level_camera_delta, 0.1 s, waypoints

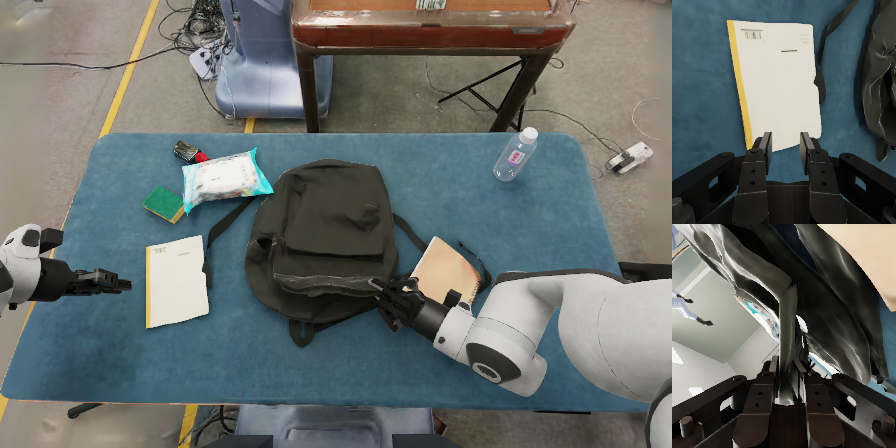R 68 767 185, -80 25 55, -26 68 -69, 11. L -468 716 180, 44 89 12, 89 -45 10, 26. Camera 855, -2 91 40, 100 2 0

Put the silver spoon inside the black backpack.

R500500500500499500489 L481525505494496497508
